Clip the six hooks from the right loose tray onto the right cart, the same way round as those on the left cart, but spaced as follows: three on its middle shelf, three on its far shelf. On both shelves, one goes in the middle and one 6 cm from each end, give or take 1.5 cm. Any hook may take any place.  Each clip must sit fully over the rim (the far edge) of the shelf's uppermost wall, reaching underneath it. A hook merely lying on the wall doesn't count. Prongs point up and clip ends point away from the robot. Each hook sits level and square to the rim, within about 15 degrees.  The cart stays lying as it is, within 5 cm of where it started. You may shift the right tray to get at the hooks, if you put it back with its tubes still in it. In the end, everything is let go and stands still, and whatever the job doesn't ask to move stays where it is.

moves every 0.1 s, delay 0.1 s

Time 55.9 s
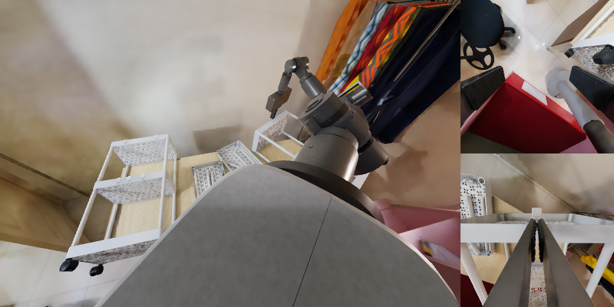C550 R576655459495600508574498568003e620595390 L346642226497600504560499580094e377623187 E447552

R501500499
R502500499
R502500498
R502500499
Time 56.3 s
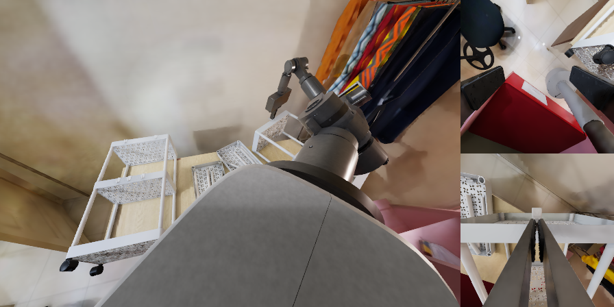C550 R576656458495600507573499568003e620595390 L346642226497600504560499580094e377623187 E447552

hold
hold
hold
R500500499
R501501499
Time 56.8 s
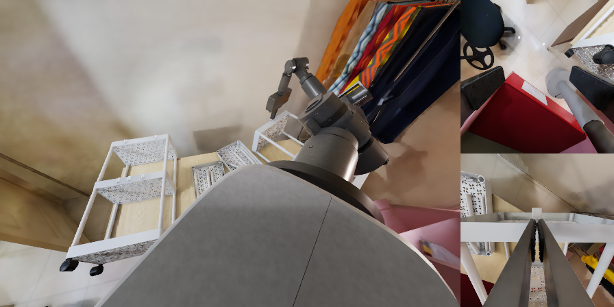C550 R576656458495600507573499568003e621595390 L346642226497600504560499580094e377623187 E447552

R502501498
R502500497
R503500496
R504501497
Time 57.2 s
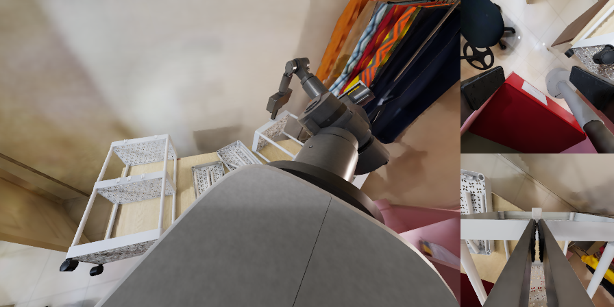C550 R577656457495600507573499568003e623594389 L346642226497600504560499580094e377623187 E447552

R504501497
R503500497
R502500498
hold
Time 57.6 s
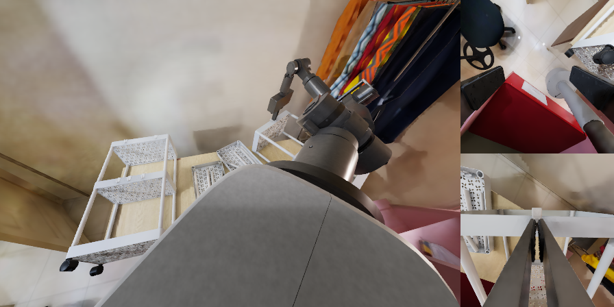C550 R578656456495600507573499568003e625593388 L346642226497600504560499580094e377623187 E447552

hold
hold
R501500499
R502500497
R503501497
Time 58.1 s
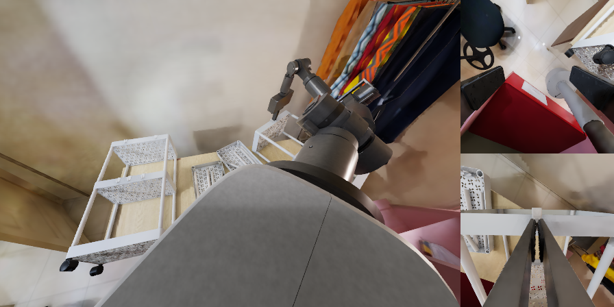C550 R579656455495600507573499568003e626592387 L346642226497600504560499580094e377623187 E447552

R504501497
R503500497
R503500497
R502500498
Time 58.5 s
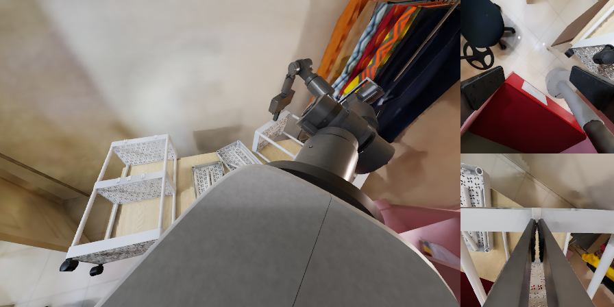C550 R580656454495600507573499568003e628591386 L346642226497600504560499580094e377623187 E447552

hold
hold
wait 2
R500500500501500500514
R500500500501500500510
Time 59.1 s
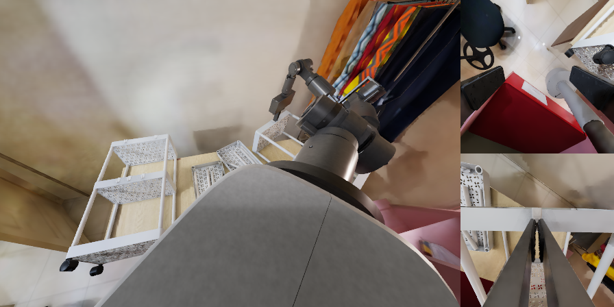C550 R580656454495600508573498568012e628590386 L346642226497600504560499580094e377623187 E447552

hold
hold
hold
hold
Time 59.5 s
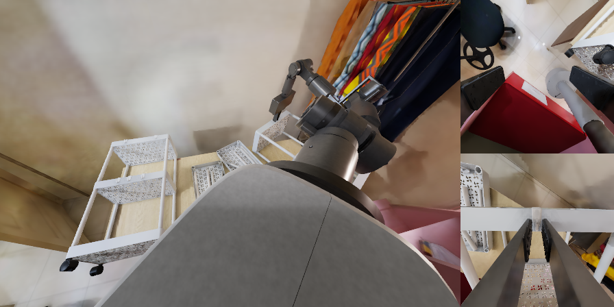C550 R580656454495600508573498568013e629589386 L346642226497600504560499580094e377623187 E447552

hold
R499496500
R499492500
R500483500
R500476499
R482484494499501500500
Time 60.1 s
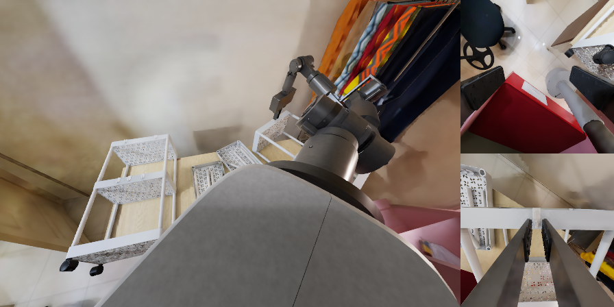C550 R580650454495600508573498568013e626590387 L346642226497600504560499580094e377623187 E447552

R465494488499503500500
R450497483499504500536
R442496481499504500536
R437495480499504500517
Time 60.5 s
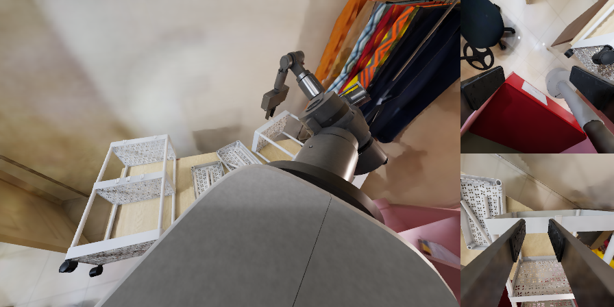C550 R561647447496600507577499564049e613598392 L346642226497600504560499580094e377623187 E447552

R438495481499504500500
R439498481498503500500
R438500480498504500500
R438507480499504500500
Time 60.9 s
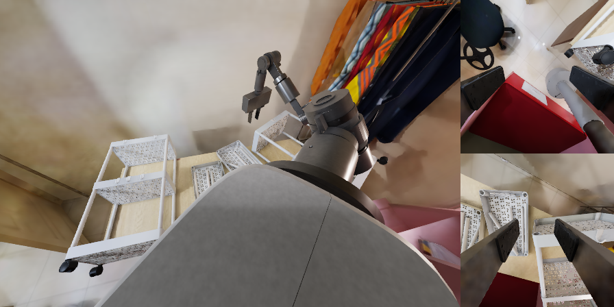C550 R535647439497600504582500558049e591608397 L346642226497600504560499580094e377623187 E447552

R441514480499504499500
R445525480498504499500
R450534482498504500500
R459545485499504500500
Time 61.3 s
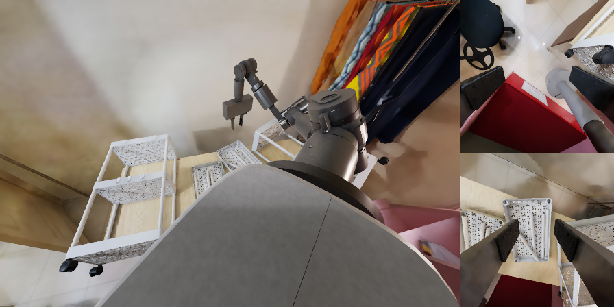C550 R512656431499600502585500552049e572615396 L346642226497600504560499580094e377623186 E447552

R466552487499504499500
R476558490498504499500
R483561492498504499500
R490552494498504499500
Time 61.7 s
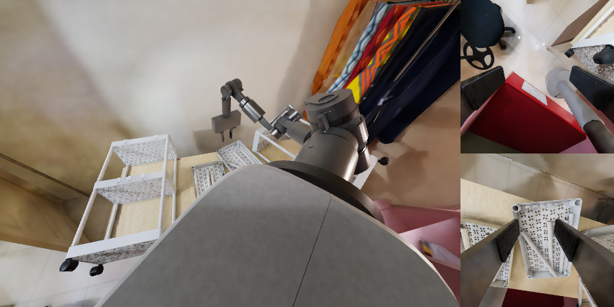C550 R501680428500600501589500546049e564624390 L346642226497600504560499580094e377623187 E447552

R494542496
R497531498
R499523498500501500500
R499515498
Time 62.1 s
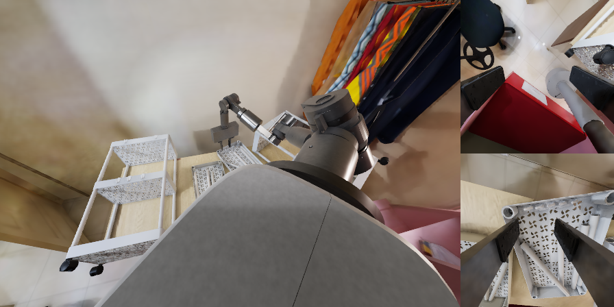C550 R499694426500600500590500543049e563628385 L346642226497600504560499580094e377623187 E447552

R499511499
R499507500
R500504500
hold
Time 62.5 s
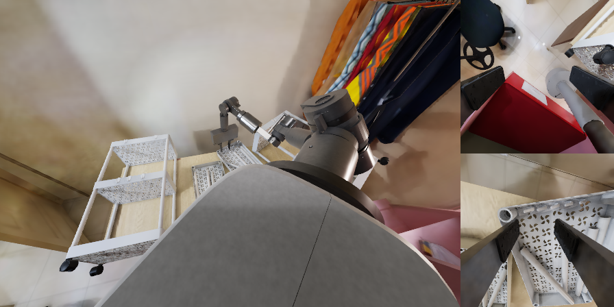C550 R499698426500600500590500543049e563629384 L346642226497600504560499580094e377623187 E447552

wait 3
R500501500
R500502500
R500507500
R500511501
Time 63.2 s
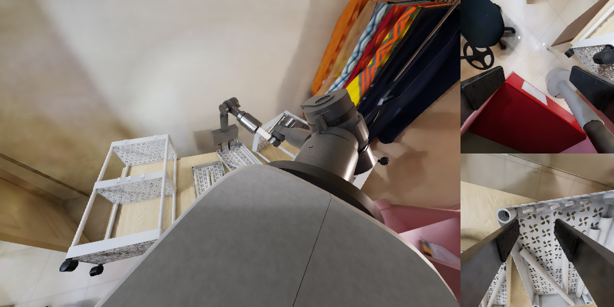C550 R499699426500600500590500543049e563630384 L346642226497600504560499580094e377623187 E447552

R500514500
R500516500
R500511499
R500507499
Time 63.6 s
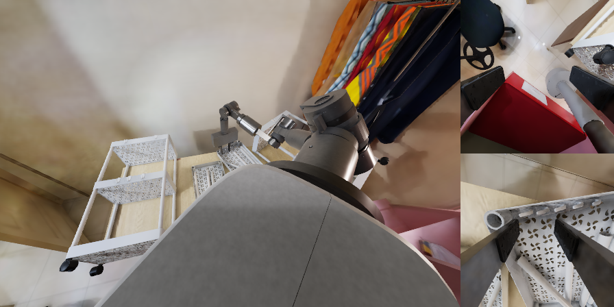C550 R499705426500600500590500543049e562631383 L346642226497600504560499580094e377623187 E447552

R500503500
hold
hold
hold
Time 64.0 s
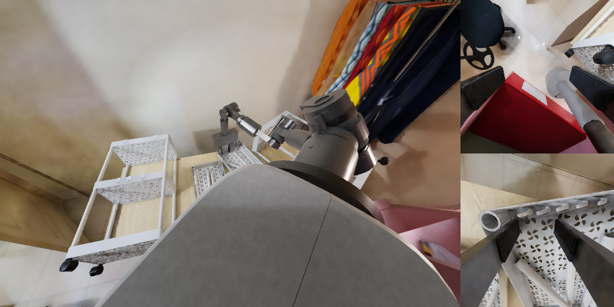C550 R499706426500600500590500543049e562631383 L346642226497600504560499580094e377623187 E447552

R498500504
R495501506
R496502504
R499503500
R503501497
